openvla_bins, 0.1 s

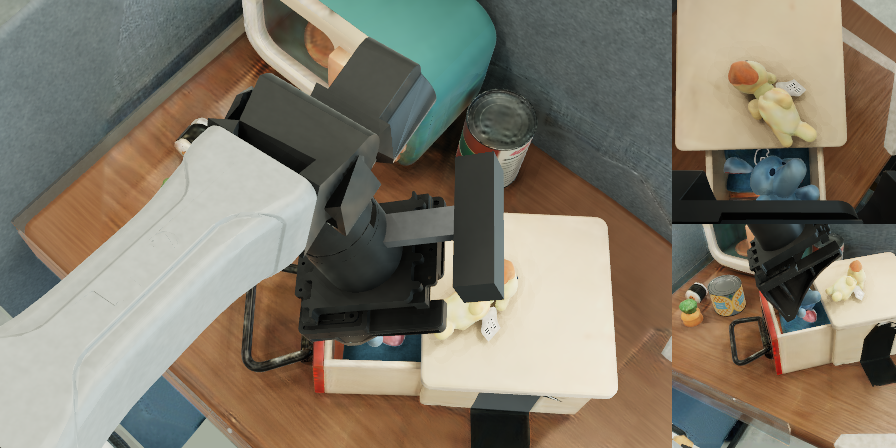R 12 65 699, 39 45 80, -8 89 -46, 42. Camera 770, 0 -42 -91

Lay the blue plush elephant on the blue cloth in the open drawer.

128 130 131 128 128 128 123
